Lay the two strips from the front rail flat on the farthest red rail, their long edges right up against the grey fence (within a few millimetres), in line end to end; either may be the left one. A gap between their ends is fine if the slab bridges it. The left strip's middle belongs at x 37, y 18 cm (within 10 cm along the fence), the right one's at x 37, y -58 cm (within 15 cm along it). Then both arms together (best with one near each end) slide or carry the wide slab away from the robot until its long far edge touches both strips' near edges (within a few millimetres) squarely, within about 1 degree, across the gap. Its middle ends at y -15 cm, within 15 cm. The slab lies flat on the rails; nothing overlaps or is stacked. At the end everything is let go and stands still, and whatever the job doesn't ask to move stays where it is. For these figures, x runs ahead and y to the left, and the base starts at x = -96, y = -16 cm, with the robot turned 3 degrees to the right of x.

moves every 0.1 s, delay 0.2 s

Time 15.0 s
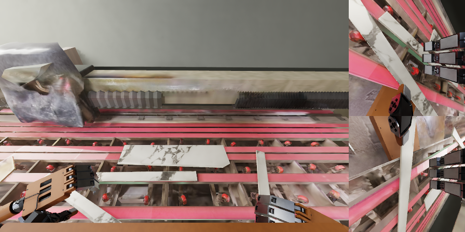C539 R601662263497600504519505402089e655585186 L389663294499600497520504598069e386640222 E500539

R496522489501501500500
R494519494
R492516500
R489509503
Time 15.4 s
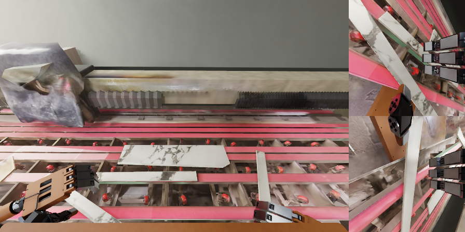C539 R600670260497600505519505402089e652589185 L389663294499600497520504598069e386640222 E500539

R487503504
R483501505
R479501507
R476500507
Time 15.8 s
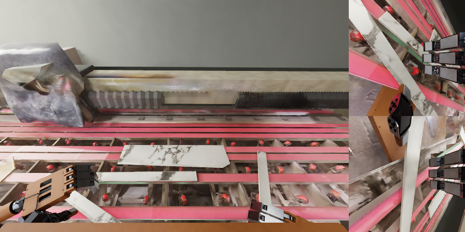C539 R595673261497600505519505402089e650593185 L389663294499600497520504598069e386640222 E500539

R476500508
R477501511
R477501512
R478500513
